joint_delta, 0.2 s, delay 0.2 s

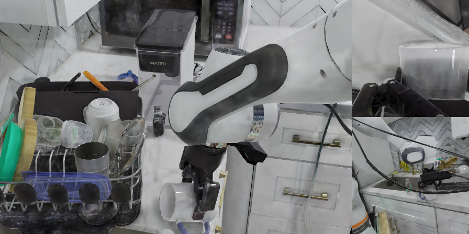R joints 8 -13 -19 -146 12 136 -87, 449 -46 48, 8 18 -98, -93 38 -1, 81. Camera -69 412 689, 66 -53 -53, -63 -78 0

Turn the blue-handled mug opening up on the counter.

R599489261463947389064459
